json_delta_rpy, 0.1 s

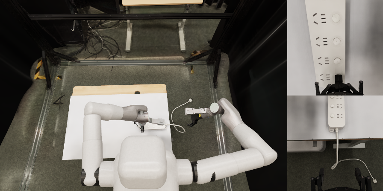R 330 -314 172, 0 50 -87, 100 -1 0, 69. L 314 7 63, 0 -2 -100, -100 1 0, 0. Camera 12 14 1368, 39 -2 -92, -3 -100 0

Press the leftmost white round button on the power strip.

{"right": {"grip": 1.00}, "left": {"position": {"x": -0.2, "y": 0.2, "z": -1.5}}}
